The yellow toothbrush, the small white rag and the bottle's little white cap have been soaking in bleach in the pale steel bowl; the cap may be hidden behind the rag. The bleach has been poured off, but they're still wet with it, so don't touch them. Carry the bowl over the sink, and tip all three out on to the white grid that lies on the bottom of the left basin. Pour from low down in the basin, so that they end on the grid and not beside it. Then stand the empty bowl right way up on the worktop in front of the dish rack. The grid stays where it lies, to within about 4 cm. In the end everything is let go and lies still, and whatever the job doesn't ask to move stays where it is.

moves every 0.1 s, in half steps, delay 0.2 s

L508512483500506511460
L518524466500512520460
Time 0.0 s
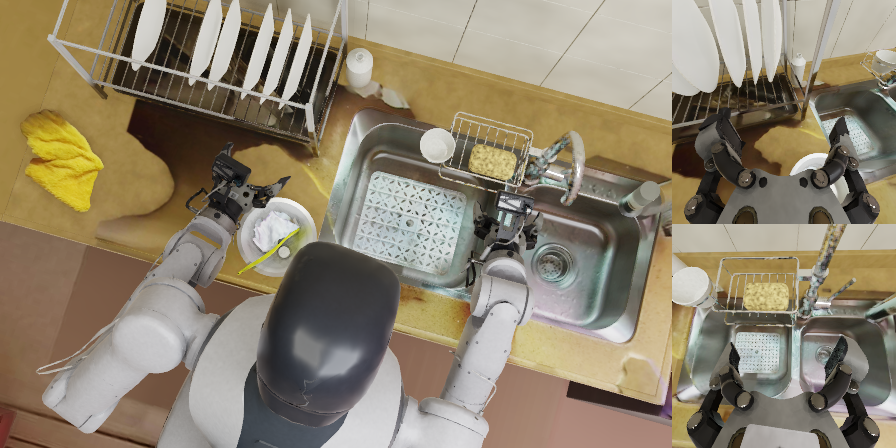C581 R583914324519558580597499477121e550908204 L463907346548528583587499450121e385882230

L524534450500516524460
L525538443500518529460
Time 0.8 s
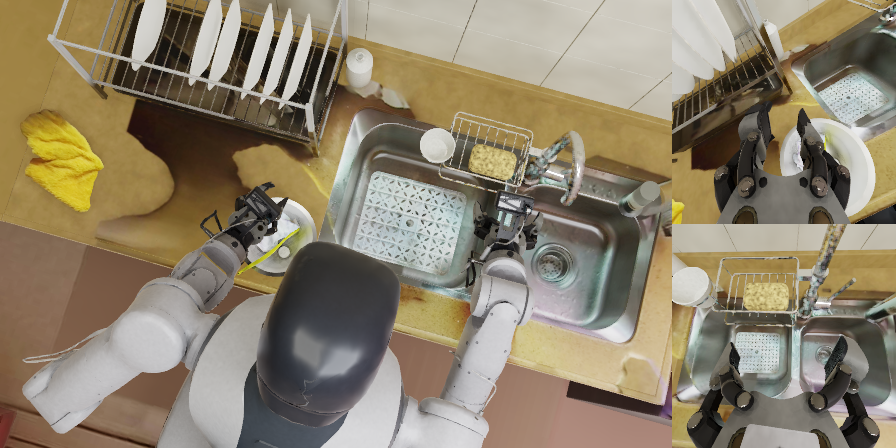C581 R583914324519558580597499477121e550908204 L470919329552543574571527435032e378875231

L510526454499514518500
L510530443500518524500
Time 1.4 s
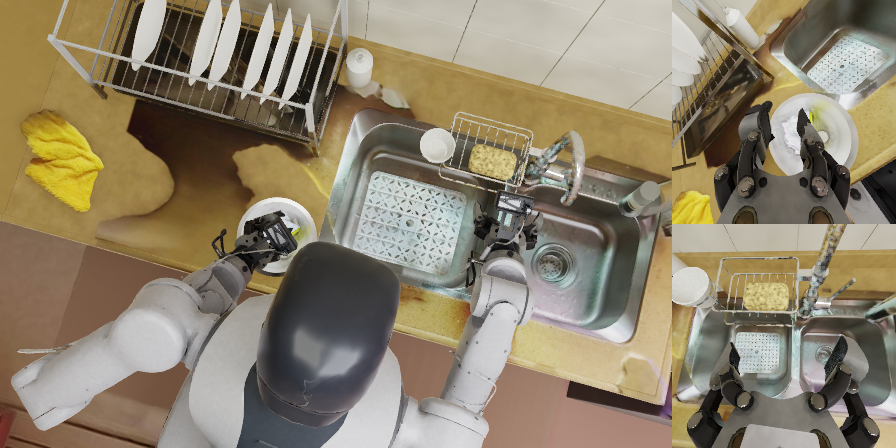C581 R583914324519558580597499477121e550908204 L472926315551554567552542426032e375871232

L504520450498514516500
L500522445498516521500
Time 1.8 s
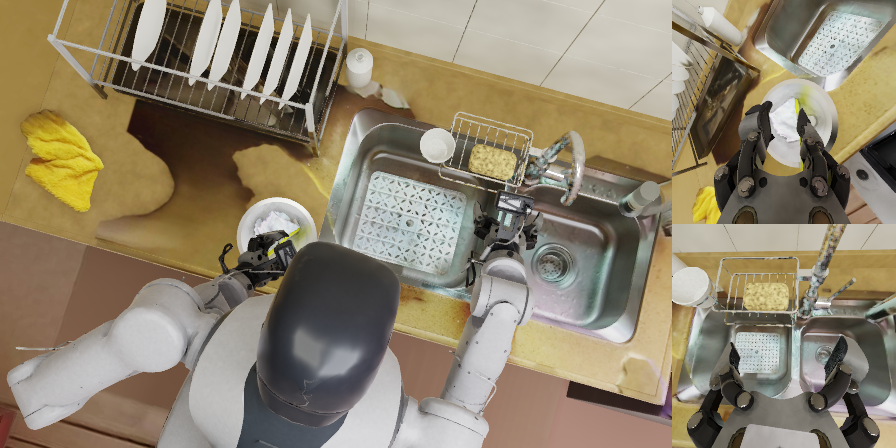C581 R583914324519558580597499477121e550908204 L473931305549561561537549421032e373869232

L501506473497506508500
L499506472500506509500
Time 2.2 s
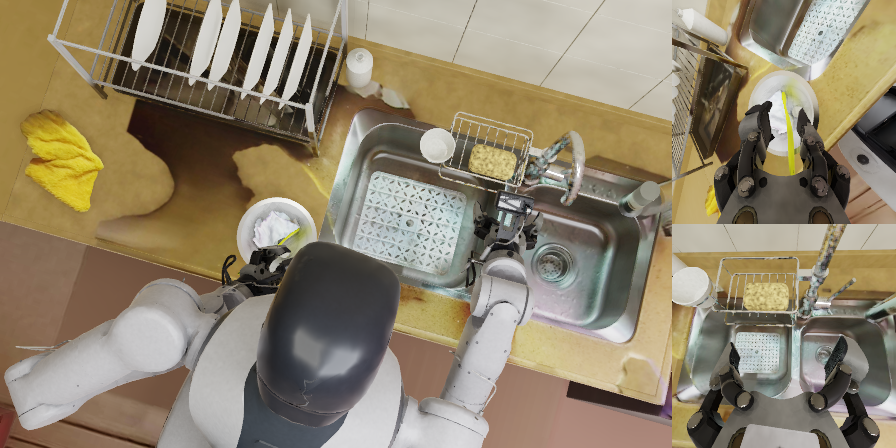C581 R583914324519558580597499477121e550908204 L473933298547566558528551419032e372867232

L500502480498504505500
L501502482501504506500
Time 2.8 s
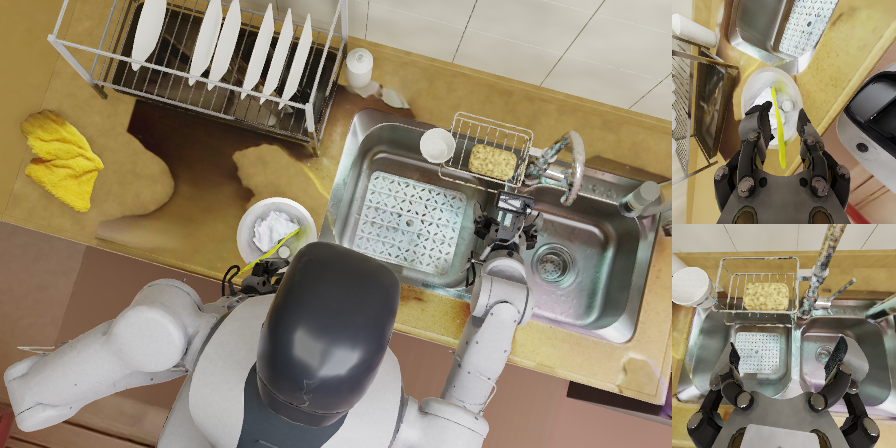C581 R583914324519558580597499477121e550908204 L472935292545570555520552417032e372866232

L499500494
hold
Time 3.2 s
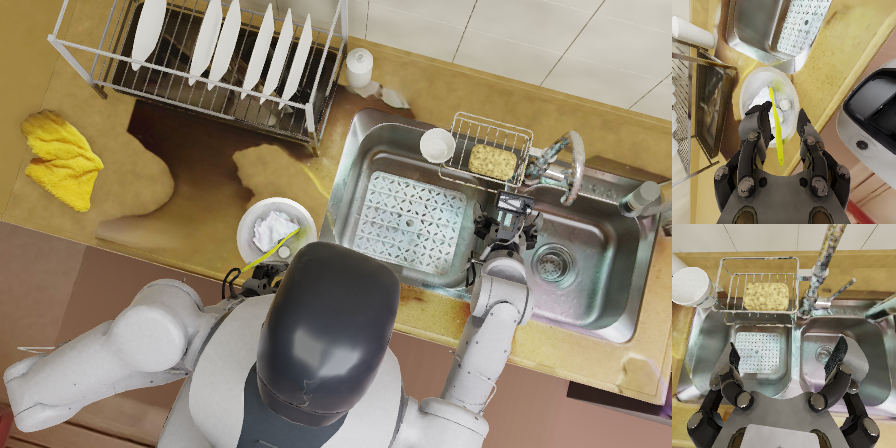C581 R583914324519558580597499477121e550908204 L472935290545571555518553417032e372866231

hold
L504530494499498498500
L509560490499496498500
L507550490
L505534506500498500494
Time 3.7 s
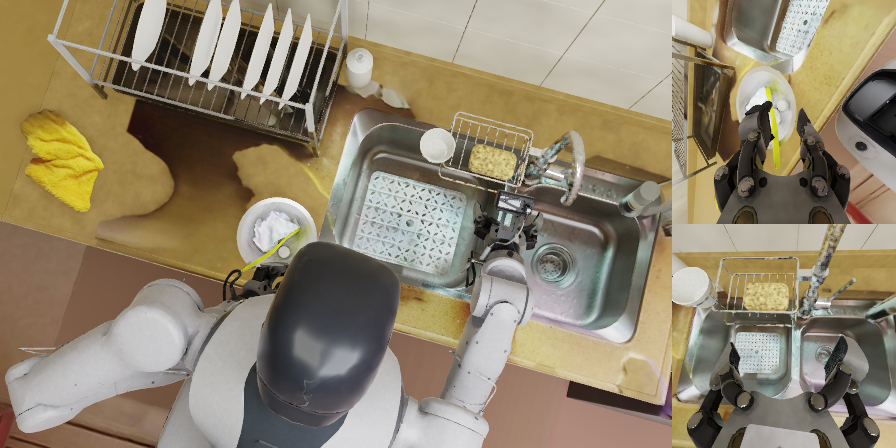C581 R583914324519558580597499477121e550908204 L473939289545571555519552417032e373867231

L505532520501498497494
L503530523502500499491
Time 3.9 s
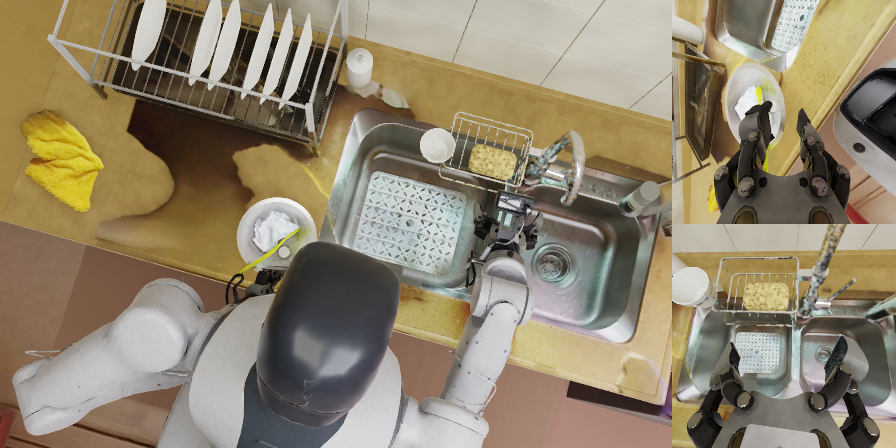C581 R583914324519558580597499477121e550908204 L473943289544571555520552417031e375870230

L500522520500500500494
L500510515500500500488
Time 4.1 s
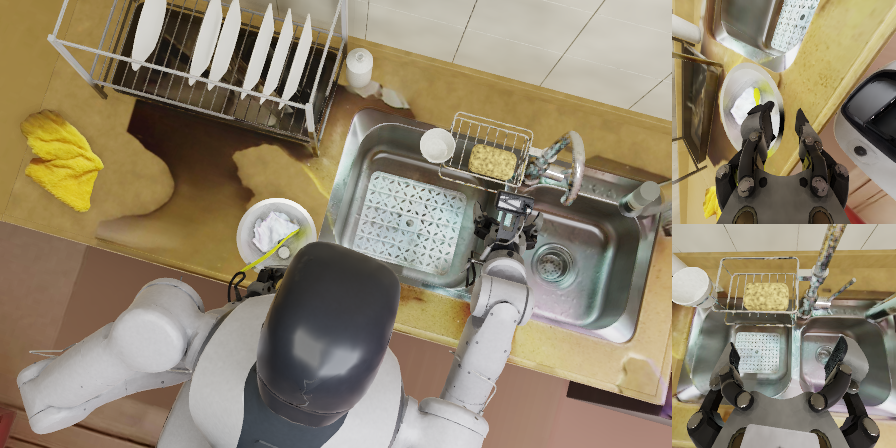C581 R583914324519558580597499477121e550908204 L474947290544571555520552417026e376872231

L499502512500500500491
L501500506500498500481
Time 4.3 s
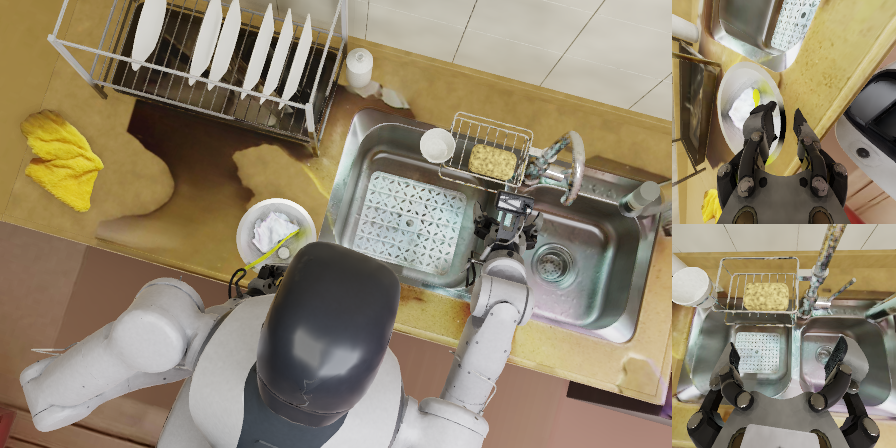C581 R583914324519558580597499477121e550908204 L474948292545571555520552417020e377873231

L501500502500500500485
L501500502500500500489
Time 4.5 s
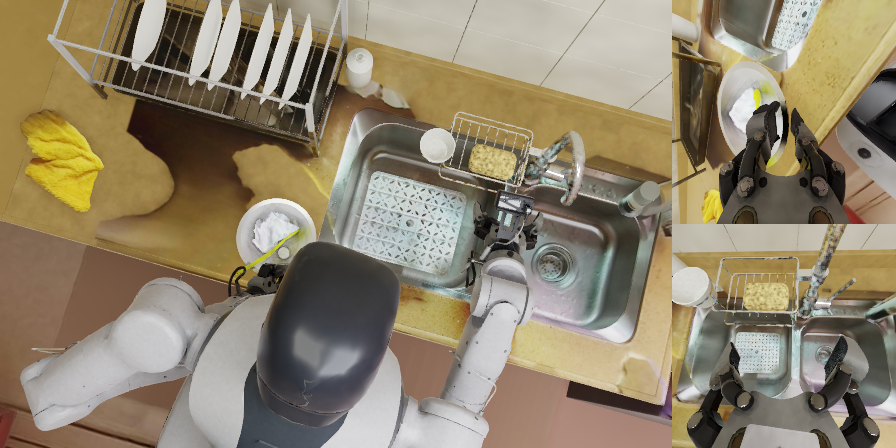C581 R583914324519558580597499477121e550908204 L474948293544571555520552417013e377873232

L501500502500500500489
L501500502500500500489
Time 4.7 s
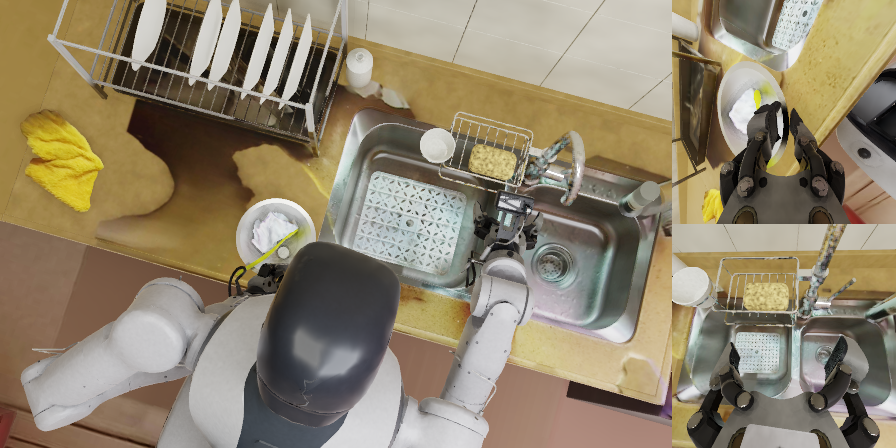C581 R583914324519558580597499477121e550908204 L474948293544571555520552417012e377873231

L500486500
L500472500
L501452502
L501440502
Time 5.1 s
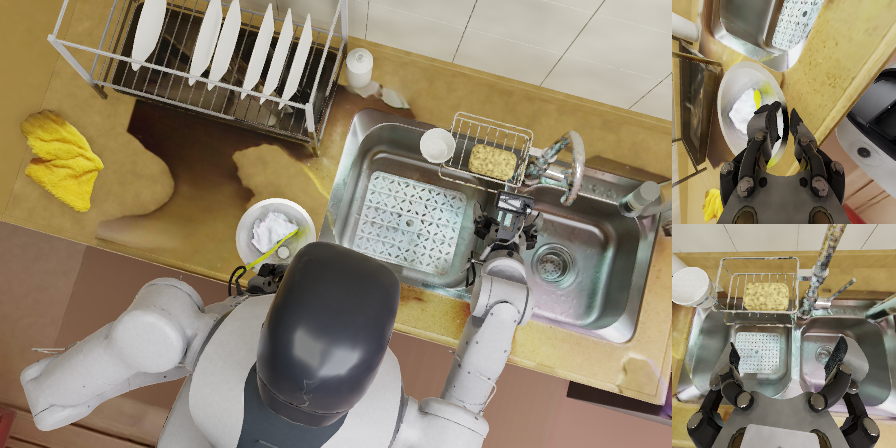C581 R583914324519558580597499477121e550908204 L474947293544571555520552417011e377873231

L501460502
L500486500
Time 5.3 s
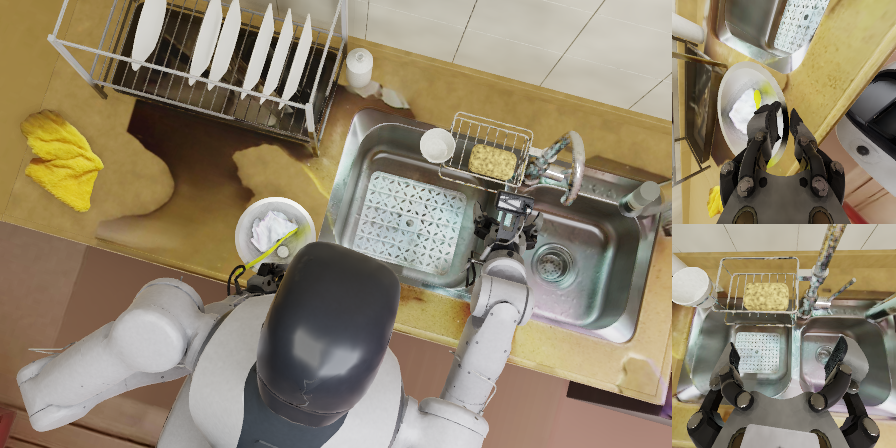C581 R583914324519558580597499477121e550908204 L474942293544571555520552417011e375871231

hold
hold
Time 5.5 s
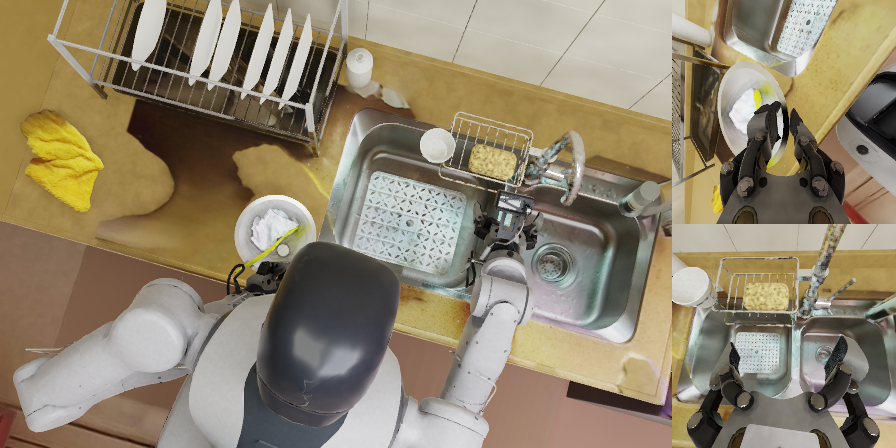C581 R583914324519558580597499477121e550908204 L474939293544571555520552417011e375870231

hold
hold
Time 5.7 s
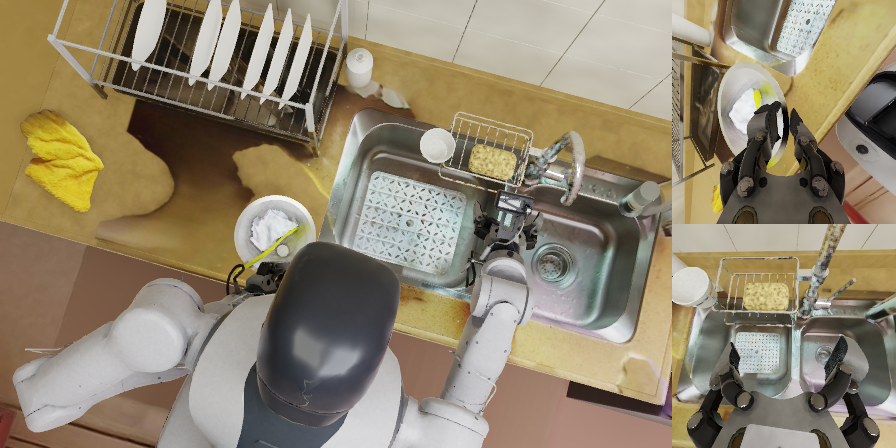C581 R583914324519558580597499477121e550908204 L474939293544571555520552417011e375870231

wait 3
L508496527498508501490
L517492554498518501490
L530482572501522497490
L540480570498524496490
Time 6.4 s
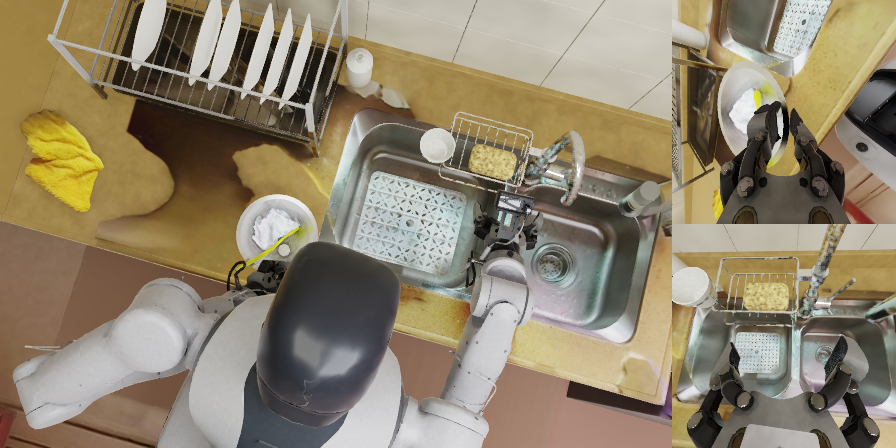C581 R583914324519558580597499477121e550908204 L475939295546572551516550415011e374872234

L531484554498516496490
L539484544495514494490
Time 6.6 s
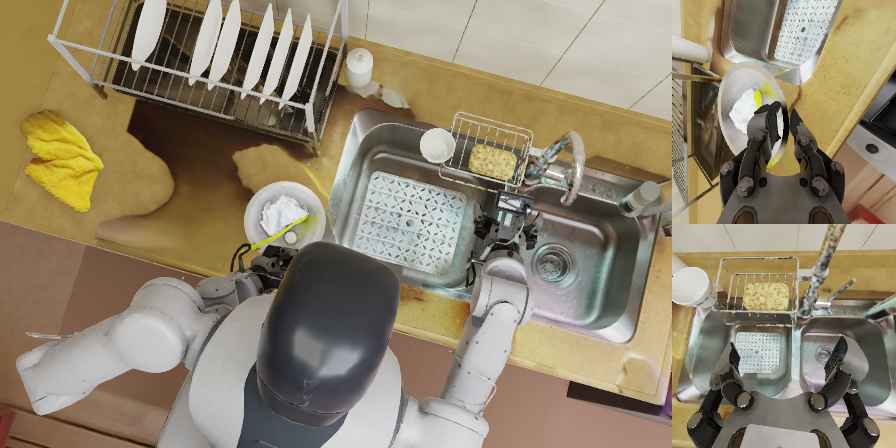C581 R583914324519558580597499477121e550908204 L478938301551573546508549413011e375875239

L558490531488518492490
L558484537491514491490
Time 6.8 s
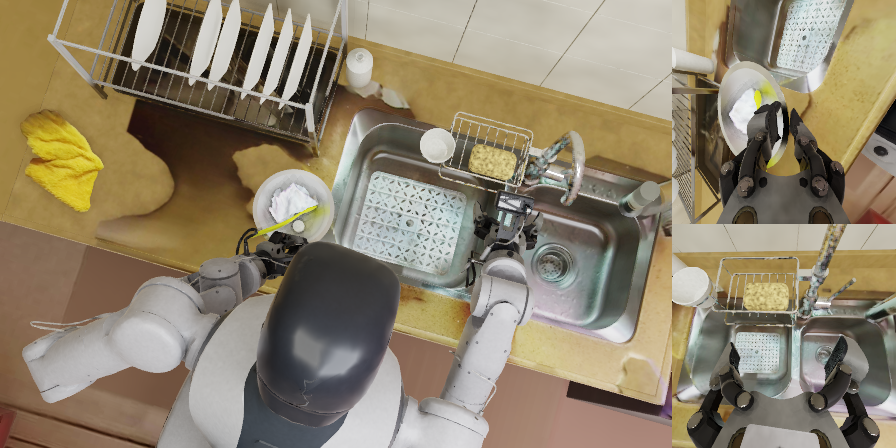C581 R583914324519558580597499477121e550908204 L482936306555573541503547412011e377879244

L564486531489510490490
L568492520486508489490
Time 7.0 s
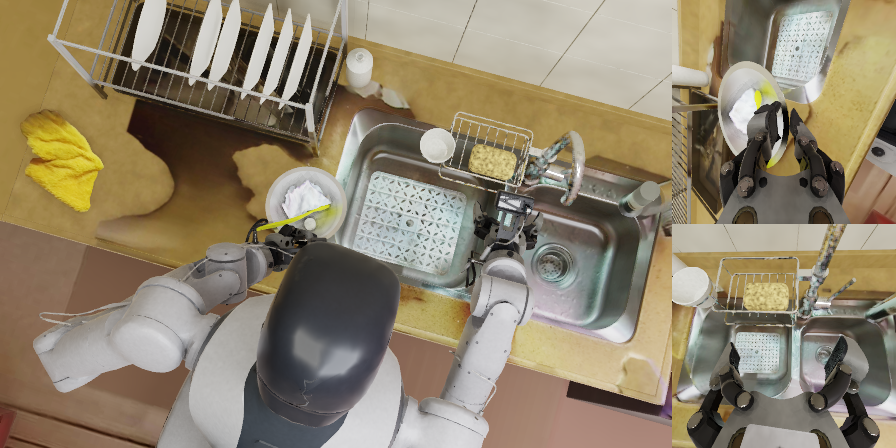C581 R583914324519558580597499477121e550908204 L487936308559573534499543410011e380884249

L567492518486506489490
L542496510491504495490
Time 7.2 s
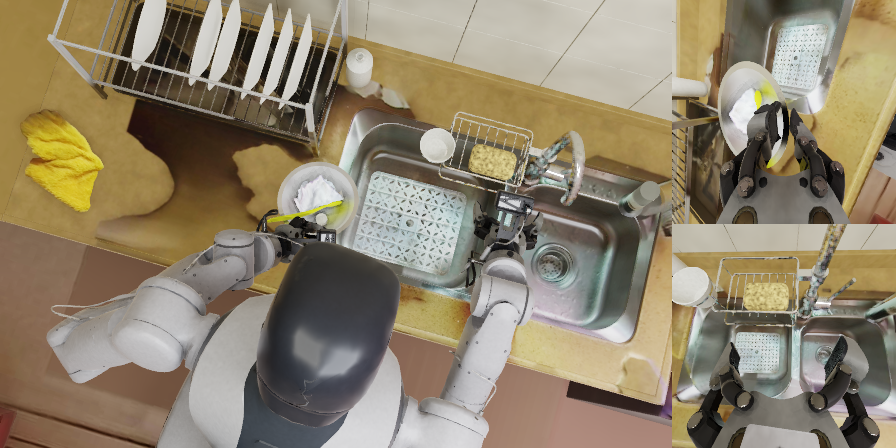C581 R583914324519558580597499477121e550908204 L493935310562573528497538408011e385889253

L535496509493502494490
L536500502490502493490
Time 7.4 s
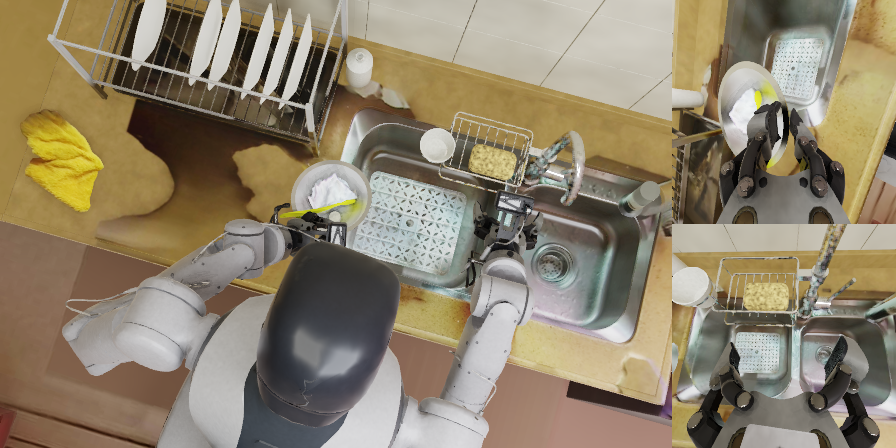C581 R583914324519558580597499477121e550908204 L499934312565572524496534406011e390893255

L534502502493502494490
L529500502493502494490
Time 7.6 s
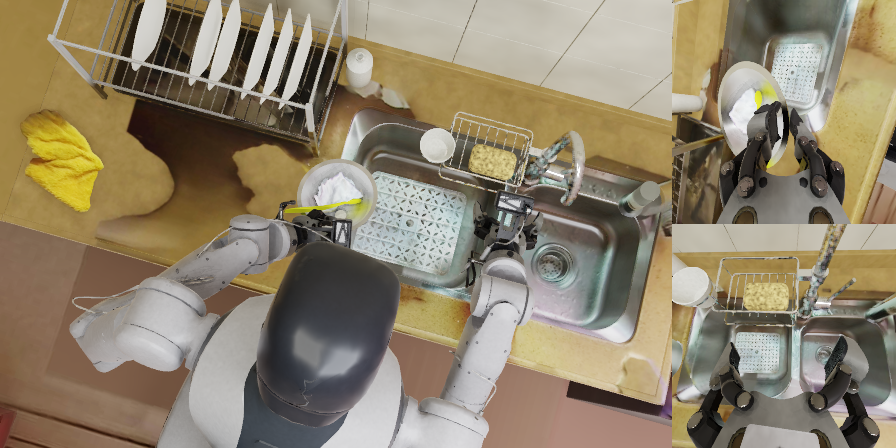C581 R583914324519558580597499477121e550908204 L502934312566572521496532405011e392895257

L526500499494502496490
L522500501497502497490
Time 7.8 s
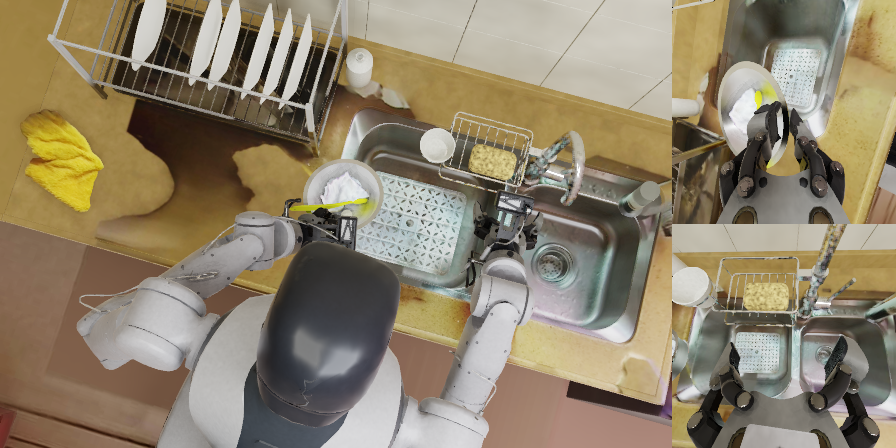C581 R583914324519558580597499477121e550908204 L505935313568571519496530405011e395896258

L519500498494502496490
L517500499494500496490e506502517
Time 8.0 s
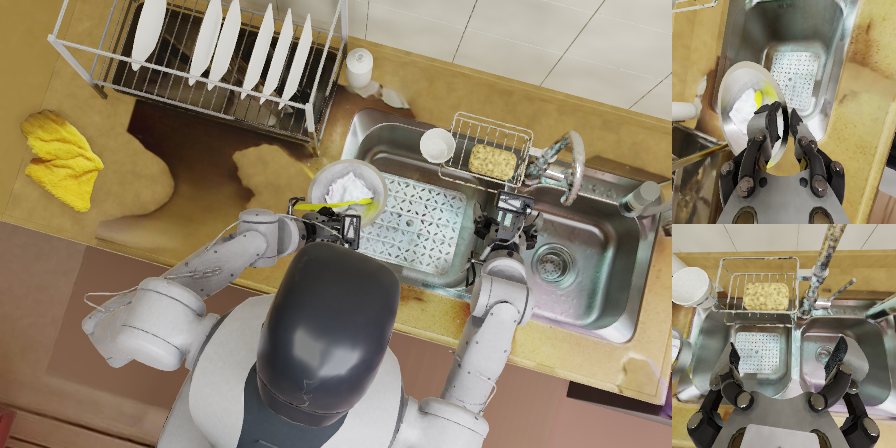C581 R583914324519558580597499477121e550908204 L507935313568571518496528404011e397897259

L518498501e506502519
L515500500497502499490
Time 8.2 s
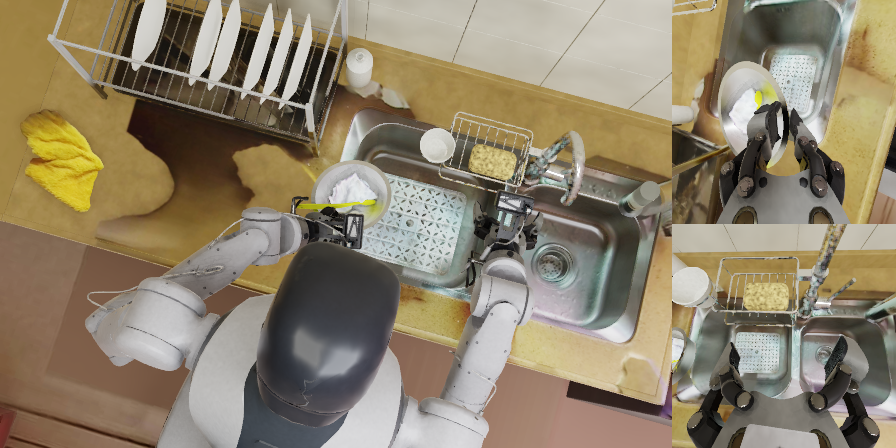C581 R583914324519558580597499477121e550908204 L508935313569570516496526404011e398898260

L511500500
L504498500
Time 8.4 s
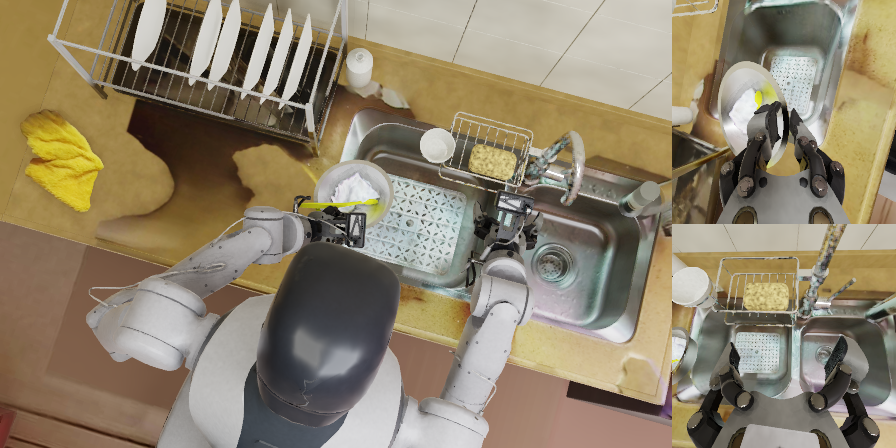C581 R583914324519558580597499477121e550908204 L510935313569570516496526403011e398898262

L504498498
L504498498
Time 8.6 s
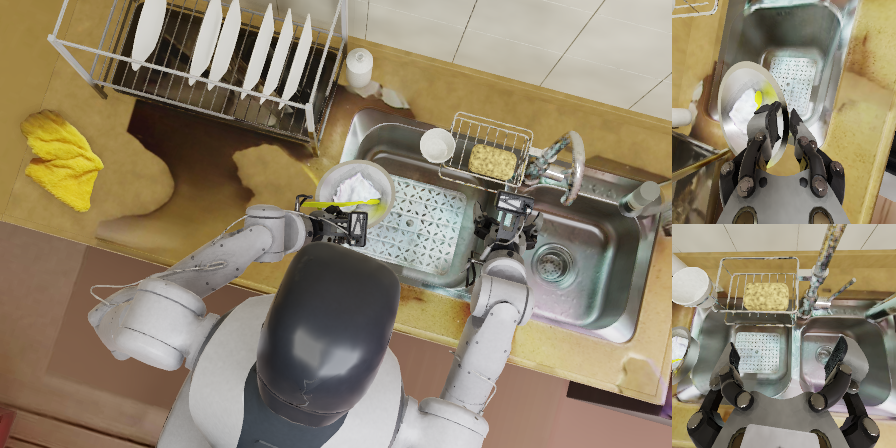C581 R583914324519558580597499477121e550908204 L510935313570570515496525403011e399898262

L504498498
hold
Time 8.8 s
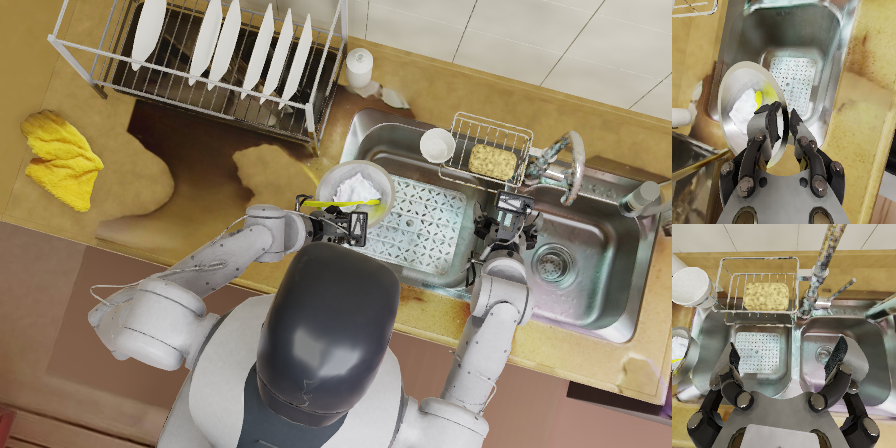C581 R583914324519558580597499477121e550908204 L510935313570570515496525403011e399898262

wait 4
L528510499491500495490
L556520499483498492490
L551518501484498494490
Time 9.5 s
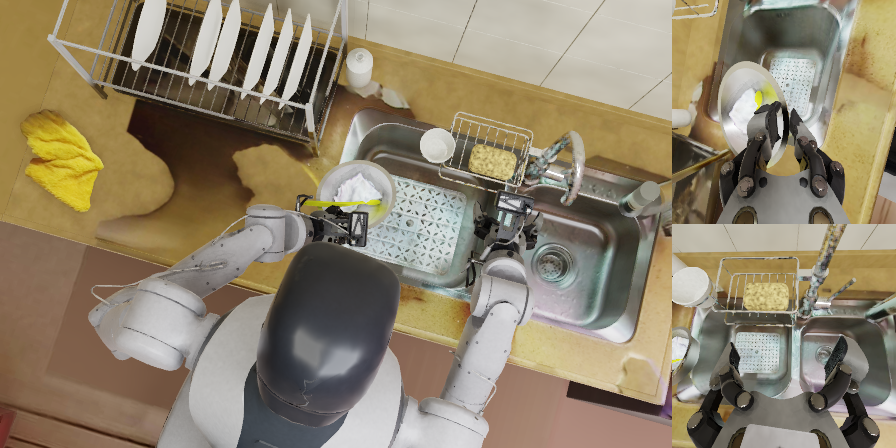C581 R583914324519558580597499477121e550908204 L512935313570570514496523403011e400899262

L548524498484498494490
L553536496482498495490
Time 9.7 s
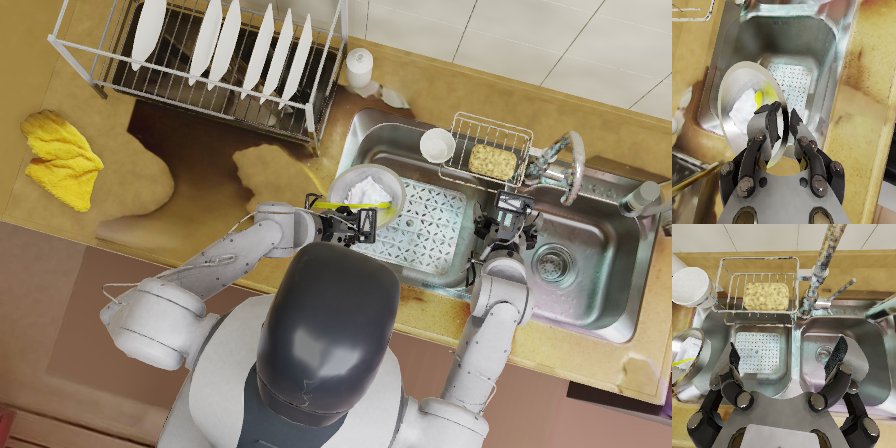C581 R583914324519558580597499477121e550908204 L517937313572569510497517402011e405901263

L560542493478498495490
L539524498488498497490
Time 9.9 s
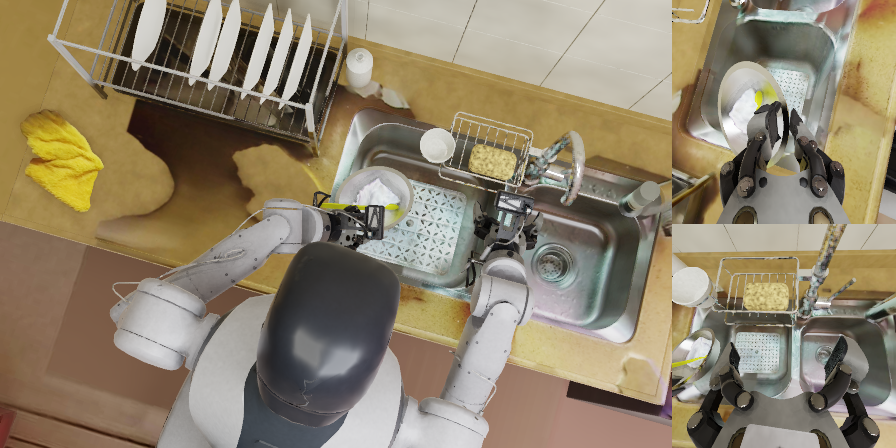C581 R583914324519558580597499477121e550908204 L522940313573568506498512401011e410902265

L533528496488498497490
L544542491481496497490
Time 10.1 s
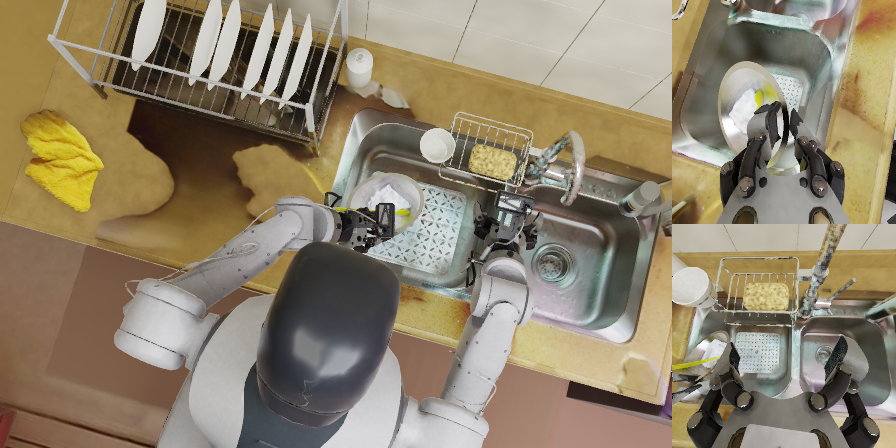C581 R583914324519558580597499477121e550908204 L528944312575567502498505400011e415903266

L552552488479494496490
L536532493486496498490e530502513
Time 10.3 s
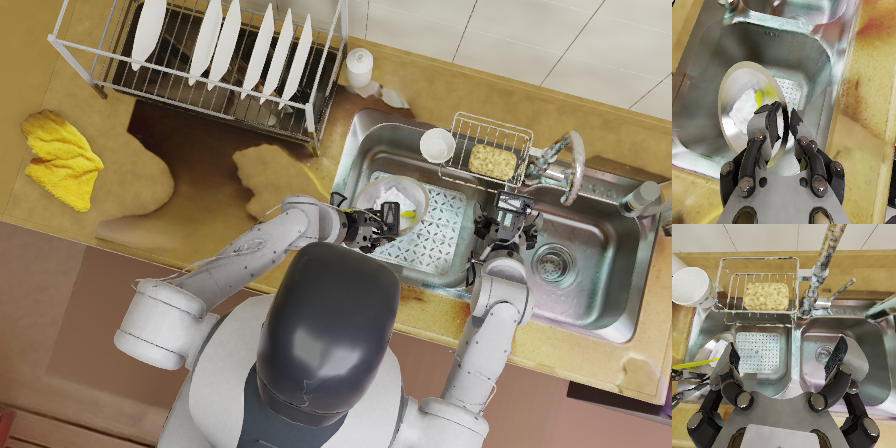C581 R583914324519558580597499477121e550908204 L531947311575566499499500400011e418904266

L533534492485496500490e531500515
L544542491481494497490
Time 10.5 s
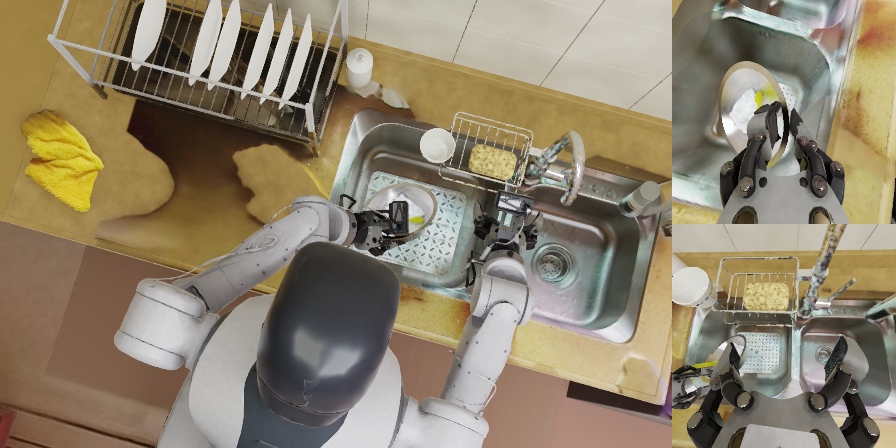C581 R583914324519558580597499477121e550908204 L536951310576564496501493400011e423904267

L551546486479494496490
L552544483474494496490
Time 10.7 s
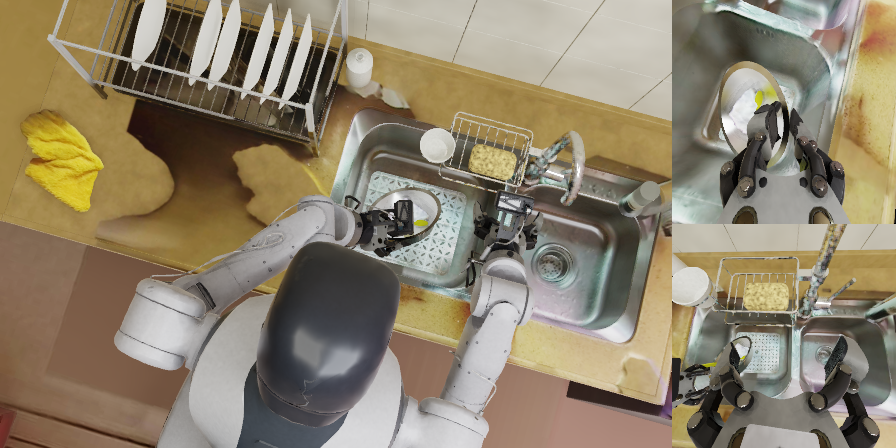C581 R583914324519558580597499477121e550908204 L540955309577564494503487401011e426904269

L554542484472492495490
L545534489477492497490
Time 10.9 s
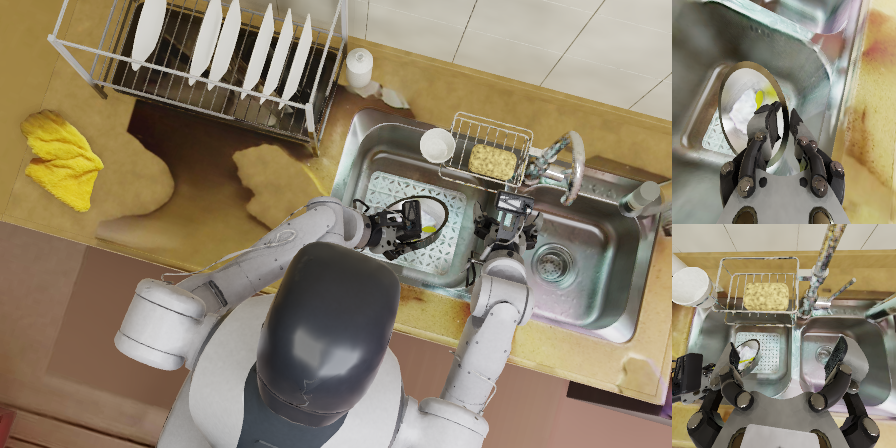C581 R583914324519558580597499477121e550908204 L545960308578562490504479402011e432904270

L542528486474492496490
L547524483469490494490
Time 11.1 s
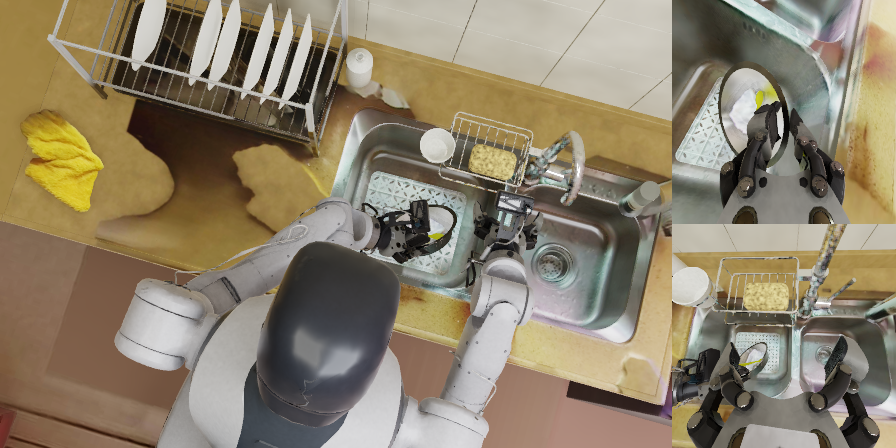C581 R583914324519558580597499477121e550908204 L550964306579559486507469405011e438904271

L539516485469488494490
L529506487472488495490
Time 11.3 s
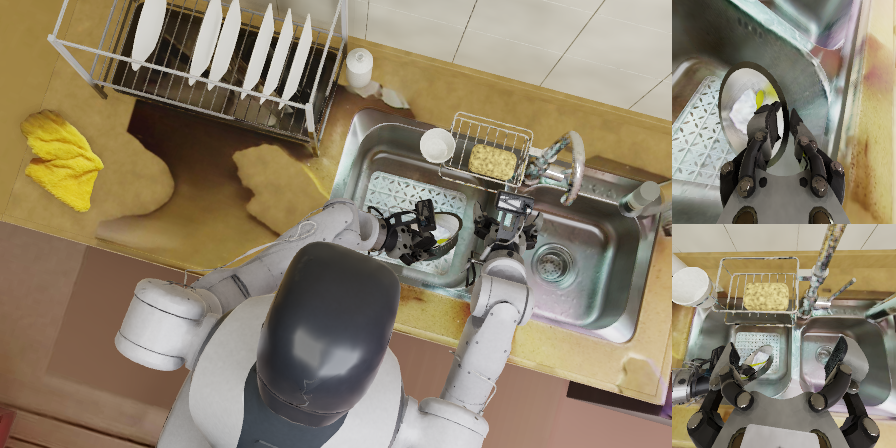C581 R583914324519558580597499477121e550908204 L555966304581556483509460409011e443903272

L514500492476490495490
L506496495476494495490
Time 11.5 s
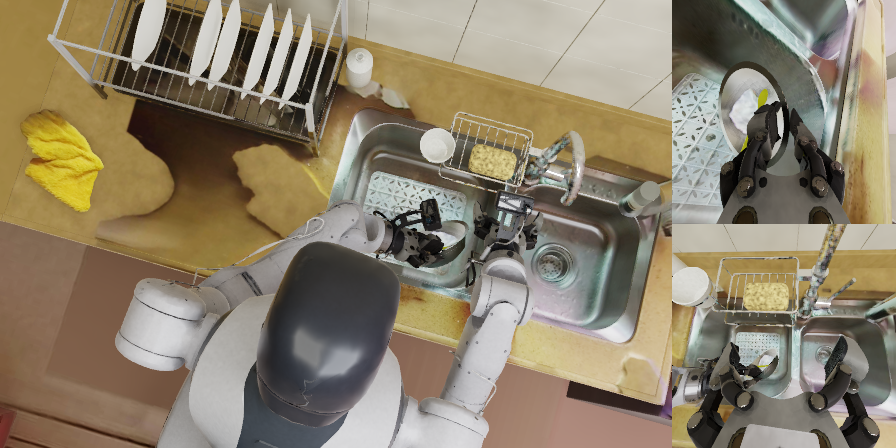C581 R583914324519558580597499477121e550908204 L559968303583553480512450414011e448901273

L502494499477494497490
L502492504478492499490
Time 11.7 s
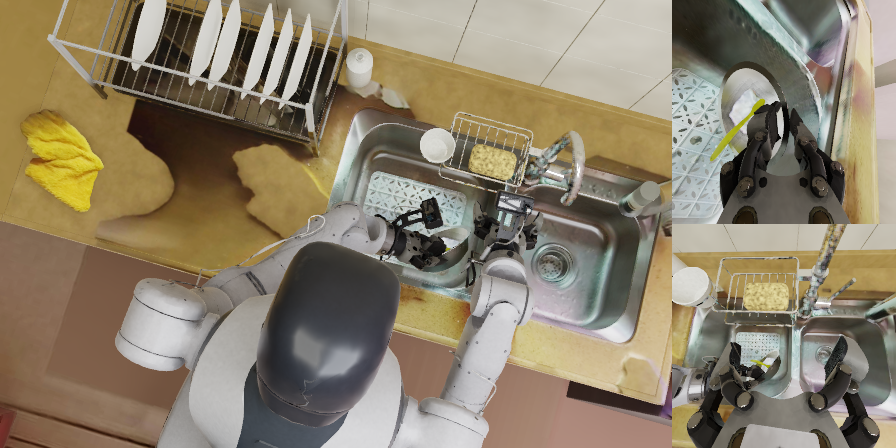C581 R583914324519558580597499477121e550908204 L560967301584549478513442420011e450901273

L501490506478492499490e498496516
L500490511478492501490e498496521
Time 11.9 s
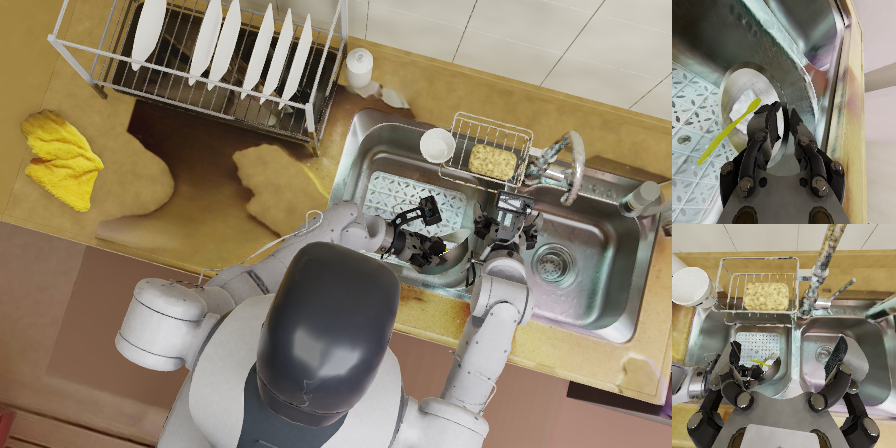C581 R583914324519558580597499477121e550908204 L560967301585547476514435425011e451900273

L495496513480494505490
L498496514477494503490
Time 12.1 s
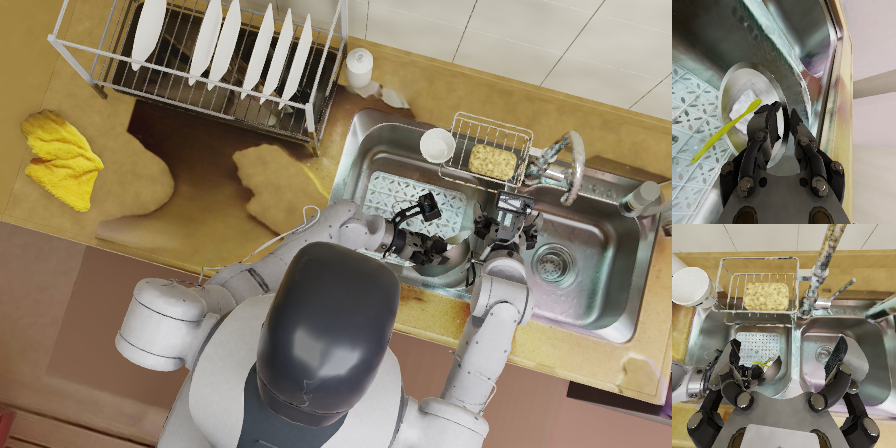C581 R583914324519558580597499477121e550908204 L561965302586544475516429432011e451900275

L499496518478492505490
L499494522478490505490
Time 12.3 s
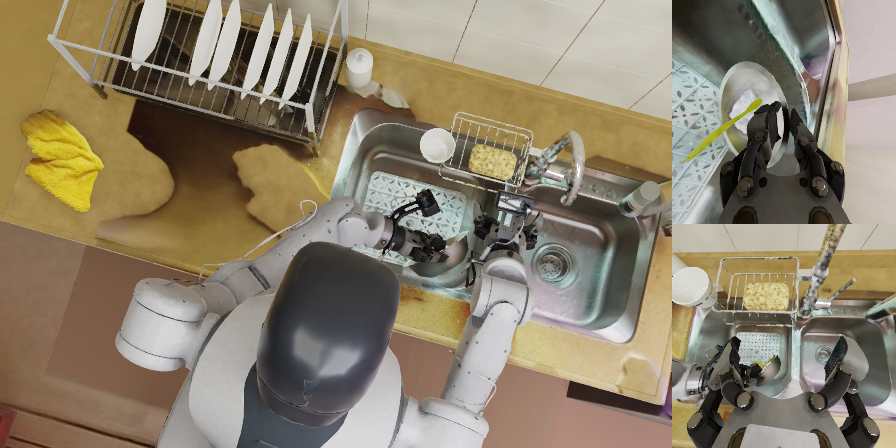C581 R583914324519558580597499477121e550908204 L560965303586543473519424438011e451900276

L498494521478490505490
L497498519479490507490
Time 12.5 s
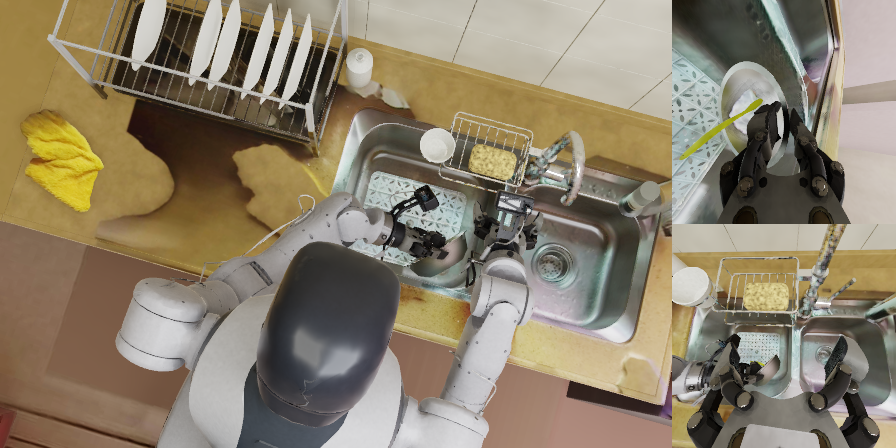C581 R583914324519558580597499477121e550908204 L560964305586543472522420444011e453899277

L497496517481490506490
L497496517480490505490e497496517
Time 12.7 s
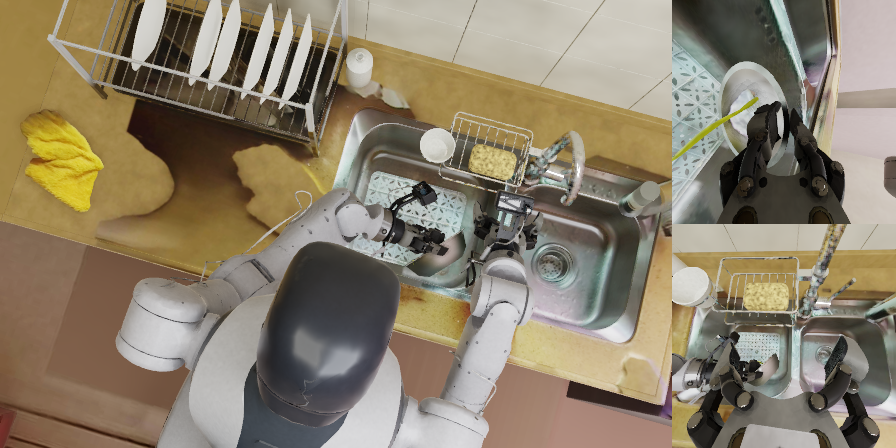C581 R583914324519558580597499477121e550908204 L560964307586542472526416452011e454898278

L496496521478490505490e497494523
L491502524482492508490
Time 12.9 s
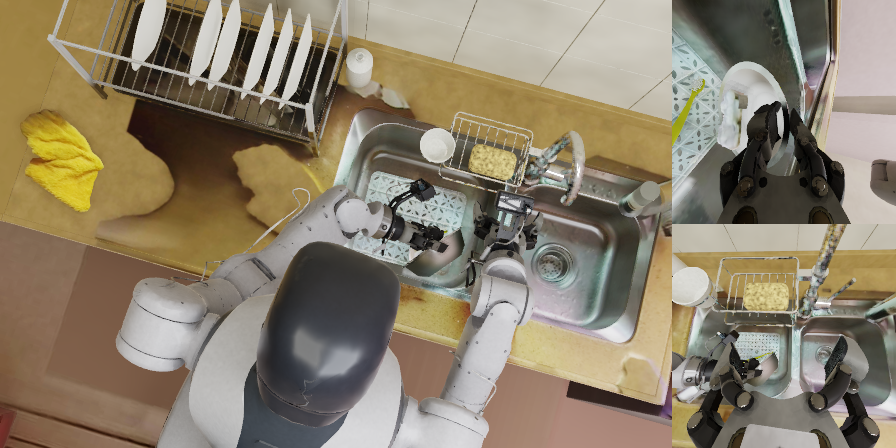C581 R583914324519558580597499477121e550908204 L560963309586542472529413459011e454898279

L490498526481492506490
L491494528478490505490
